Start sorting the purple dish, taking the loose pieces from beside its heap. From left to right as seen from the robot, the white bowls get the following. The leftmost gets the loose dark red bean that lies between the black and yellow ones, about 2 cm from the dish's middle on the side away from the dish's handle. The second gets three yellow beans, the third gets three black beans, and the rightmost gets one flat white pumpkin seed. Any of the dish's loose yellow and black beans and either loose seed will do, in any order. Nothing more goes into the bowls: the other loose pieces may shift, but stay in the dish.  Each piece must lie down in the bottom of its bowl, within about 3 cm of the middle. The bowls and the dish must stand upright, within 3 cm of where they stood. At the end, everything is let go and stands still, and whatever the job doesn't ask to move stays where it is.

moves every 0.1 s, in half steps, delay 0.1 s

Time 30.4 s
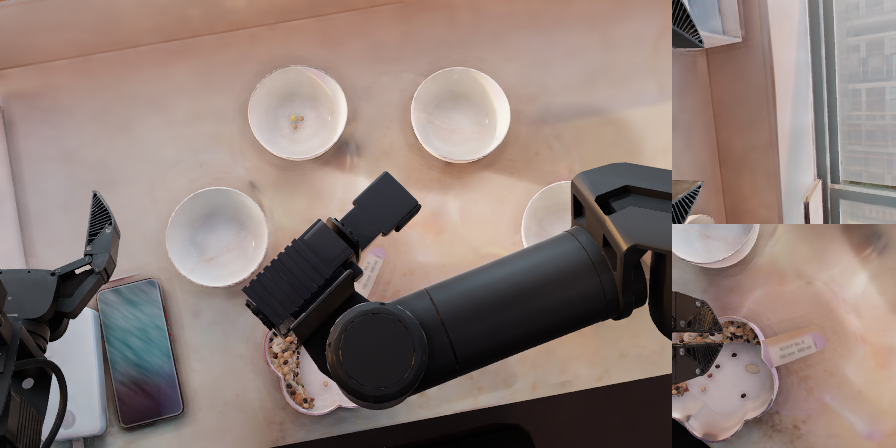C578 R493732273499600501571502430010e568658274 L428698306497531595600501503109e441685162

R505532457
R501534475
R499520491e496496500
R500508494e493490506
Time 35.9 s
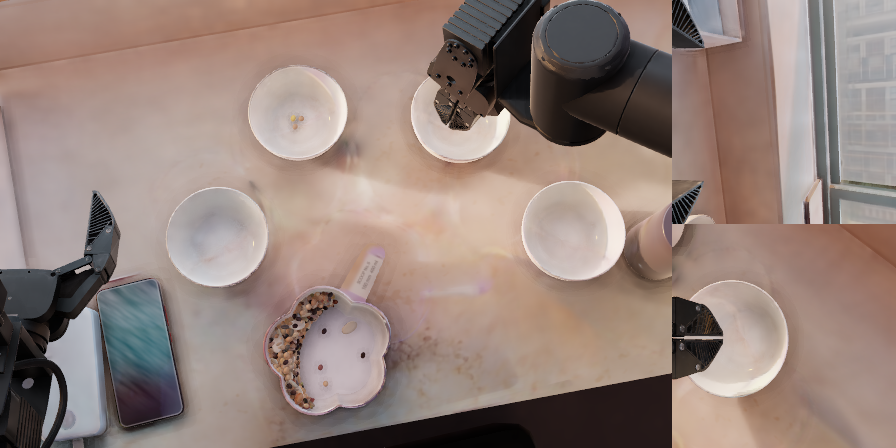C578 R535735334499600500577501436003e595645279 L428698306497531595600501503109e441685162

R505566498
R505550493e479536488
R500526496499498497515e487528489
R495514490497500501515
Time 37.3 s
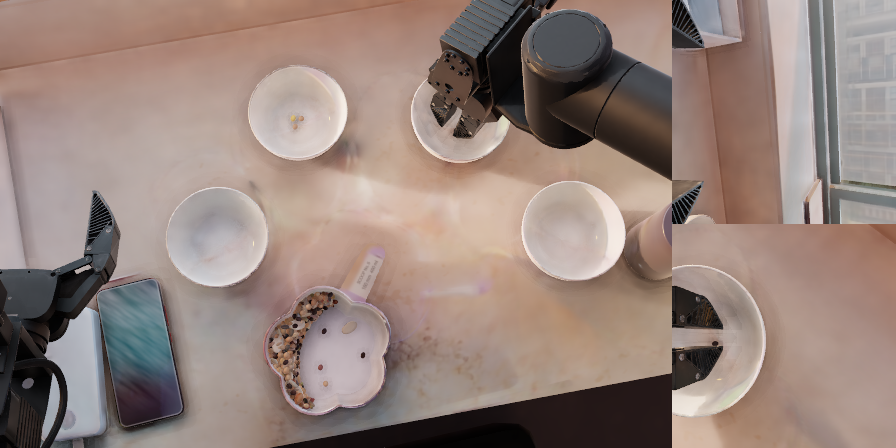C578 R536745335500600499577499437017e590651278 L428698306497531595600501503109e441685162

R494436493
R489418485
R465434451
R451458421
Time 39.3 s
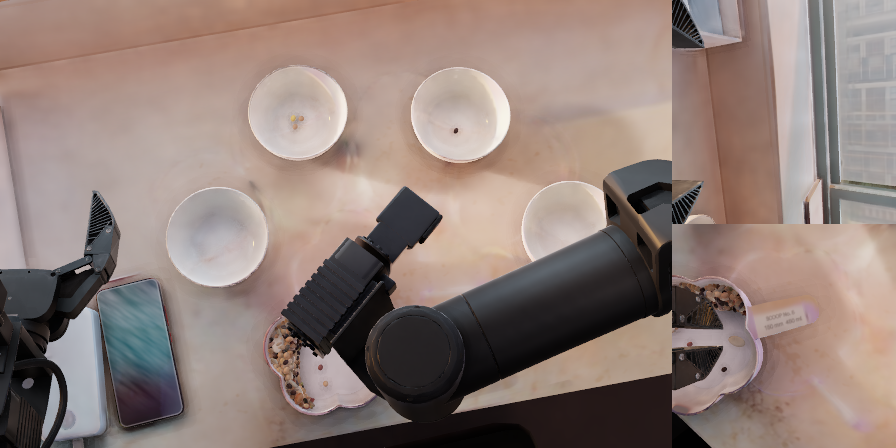C578 R502738271500600499578499437017e576657276 L428698306497531595600501503109e441685162

hold
R499516504502506501500
R499534502502510501500
R501546496498510499500
R501548496498508499500
R501536496
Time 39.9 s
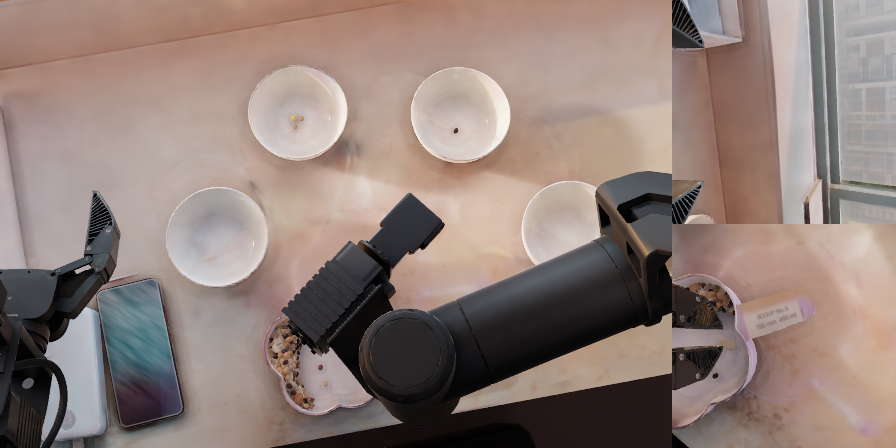C578 R502744272500600500574500432017e575660274 L428698306497531595600501503109e441685162

R500526496
R501516496
R504512495
R503508497500500500495
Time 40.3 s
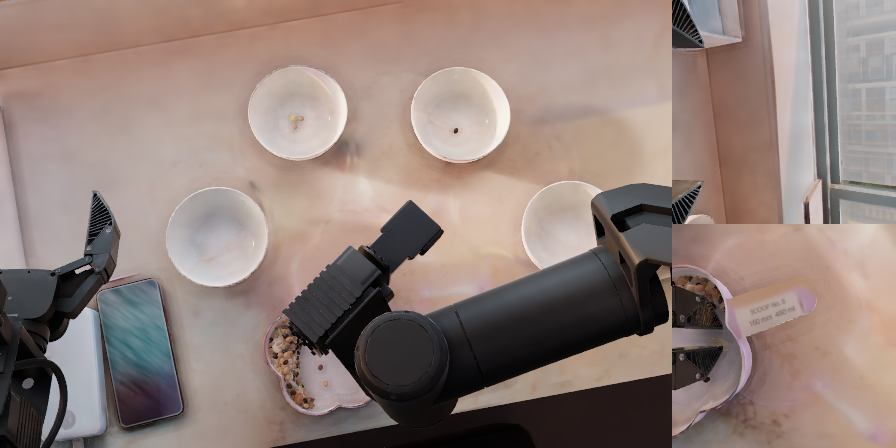C578 R502749272500600500573500431017e575663272 L428698306497531595600501503109e441685162

R503504499500500500495
R502502501500500500492
R503502499500500500493
R503502499500500500495
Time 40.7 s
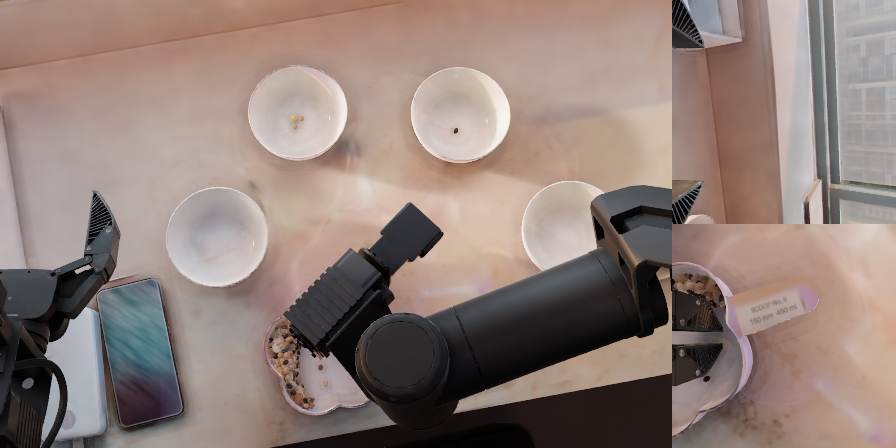C578 R502749272500600500573500432011e575663272 L428698306497531595600501503109e441685162

R503502499500500500495
R503502499500500500495
R503502499500500500495
R500480500500500500506
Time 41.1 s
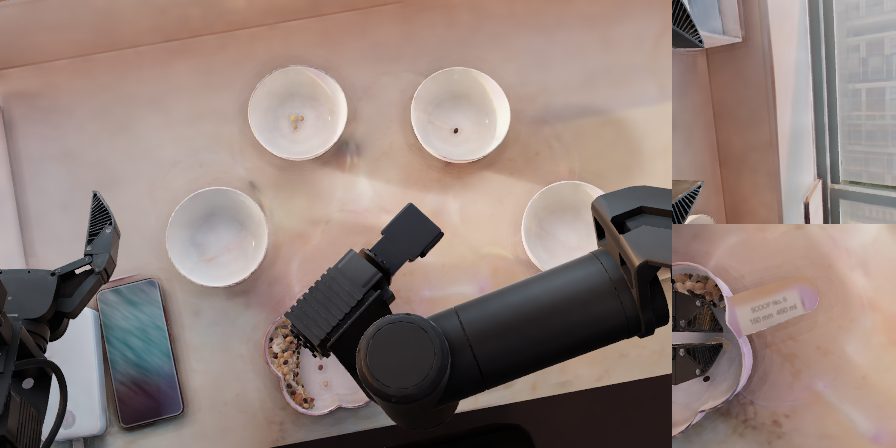C578 R502749272499600500573501432011e575663272 L428698306497531595600501503109e441685162

R497458501
R493428506
R493412508
R493426508
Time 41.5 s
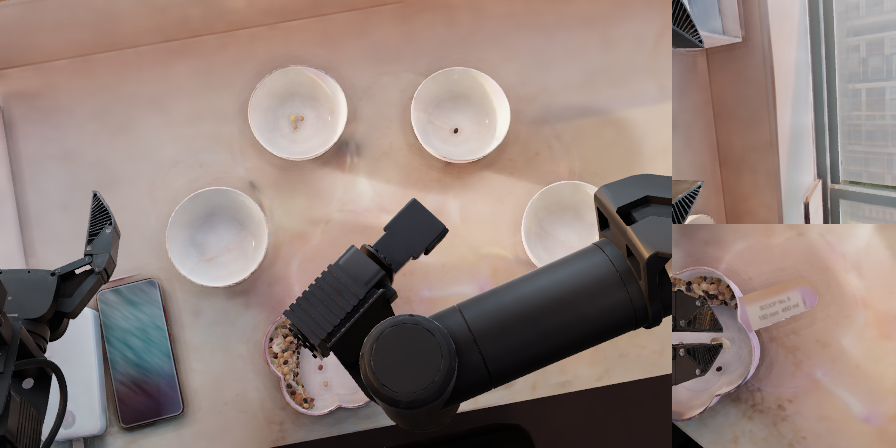C578 R502740271501600499573499431011e575659274 L428698306497531595600501503109e441685162

R495446509e495456524
R498472506e496470516
R496484511
R497494503
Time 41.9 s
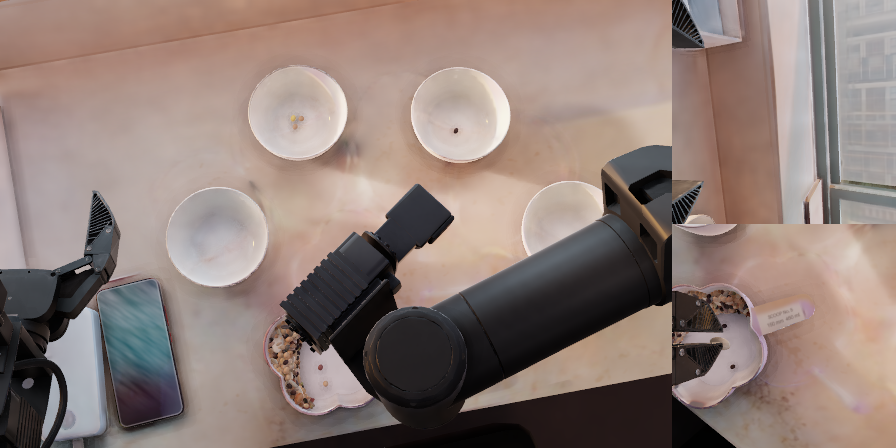C578 R502732271500600500573500431011e575653278 L428698306497531595600501503109e441685162

R497496503
R497496503
R497496501
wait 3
R519500507
R537500516
R575500535
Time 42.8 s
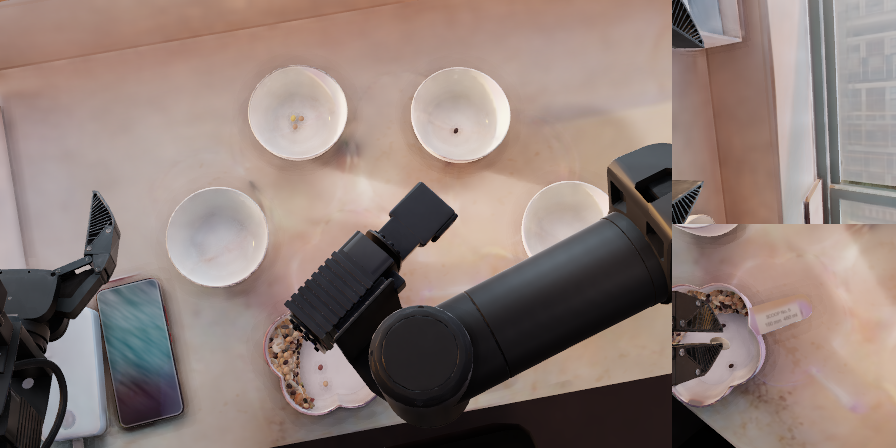C578 R504731272500600500573500432011e578652278 L428698306497531595600501503109e441685162

R601498544500498500500
R621498552
R627496554500498500500
R631496556500496500500
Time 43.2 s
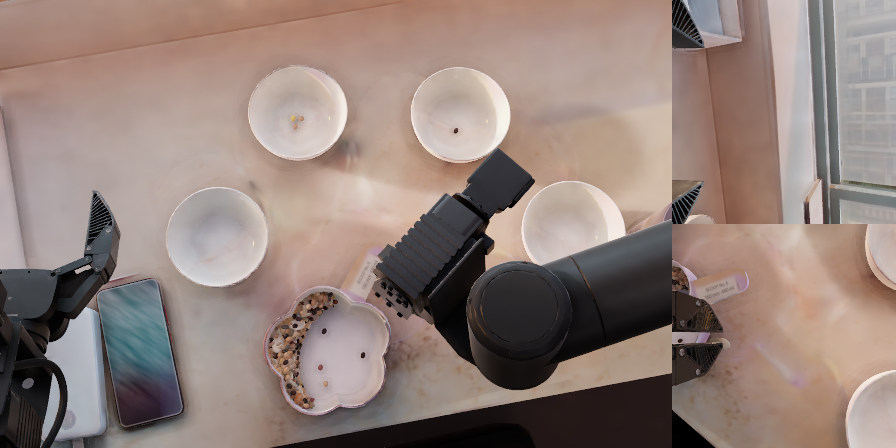C578 R524731281499600500575500434011e598648277 L428698306497531595600501503109e441685162

R631496556
R631498556501500498500
R631498556501498498500e599470435
R618512551e578484440
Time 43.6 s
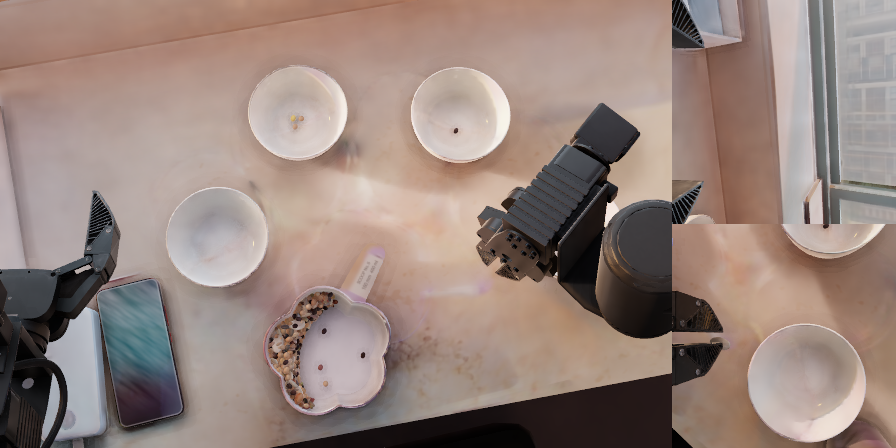C578 R549731291499600500577500437011e621640268 L428698306497531595600501503109e441685162

R604532541
R566556523
R539572510
R515566495
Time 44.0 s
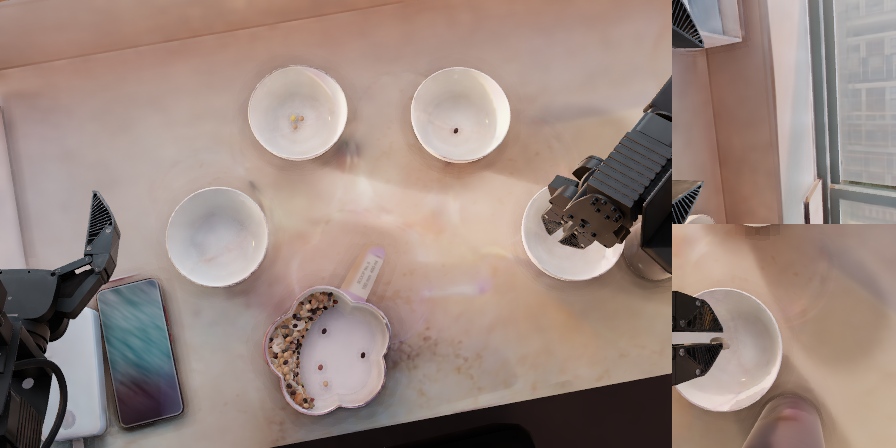C578 R565737300499600501577501436011e631638260 L428698306497531595600501503109e441685162

R505550491
R501526496498498499514e496520494
R502512494498498499509e501516492
R500504496499500502506
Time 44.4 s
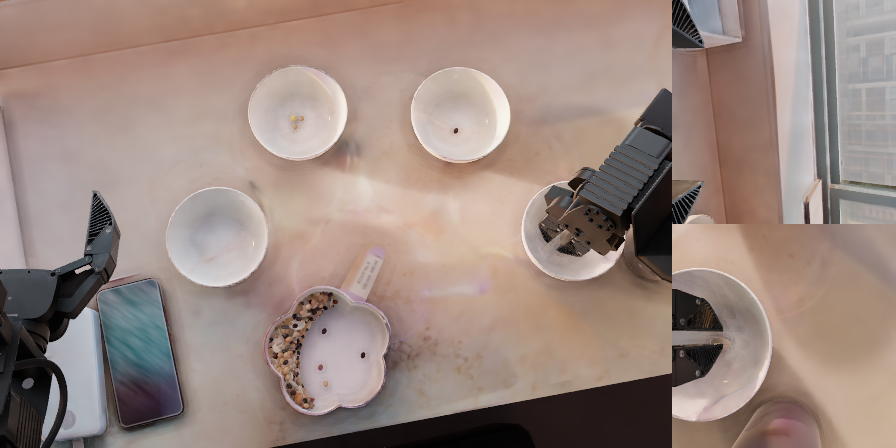C578 R566745299500600500578500437016e629642260 L428698306497531595600501503109e441685162

R500502496
hold
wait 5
R500480500500500500495
R500458500500500500495
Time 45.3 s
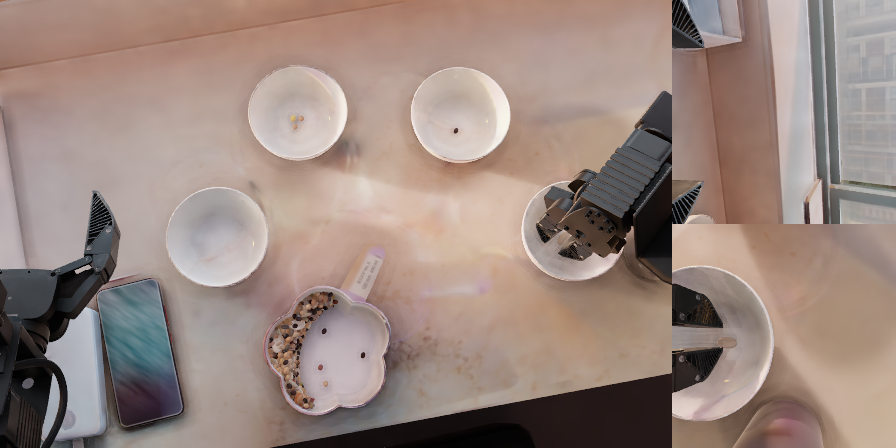C578 R566745298500600500578500437019e630642259 L428698306497531595600501503109e441685162

R484432496500500500492
R467418492500502500495
R425440472
R395466454
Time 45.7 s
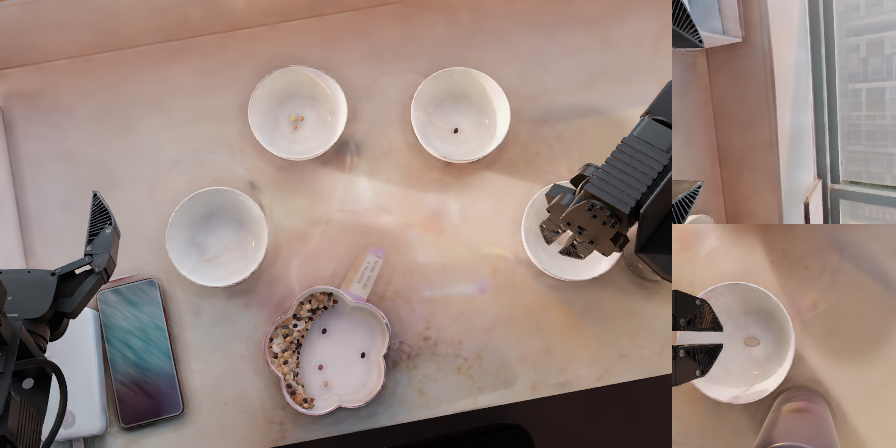C578 R562733296500600499577499436012e629640260 L428698306497531595600501503109e441685162

R373488435
R370498430e408556546
R369502427
R370504425
